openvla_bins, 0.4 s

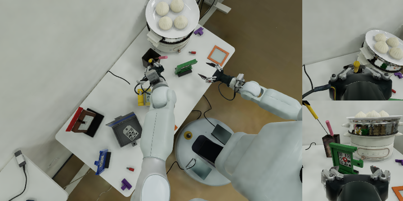R 314 -196 1120, -77 -49 42, 60 -77 21, 91. L -2 -202 929, -16 -67 72, 89 -42 -19, 16. Camera 1176, 0 -17 -99

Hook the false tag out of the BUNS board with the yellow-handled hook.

128 128 128 128 128 128 255 126 125 173 128 128 128 0
